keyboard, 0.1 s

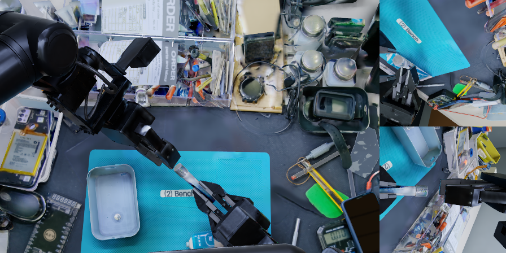R 26 1031 136, -61 45 65, 67 -14 73, 9. L -43 978 189, 61 66 -43, 61 -74 -28, 30. Camera 1118, 0 97 24, 100 0 0

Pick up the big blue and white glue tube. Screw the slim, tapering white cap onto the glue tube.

R> d6 f6 w1 k4 l3 x9 L> a8 f3 s6 i4 e1 j4 x5
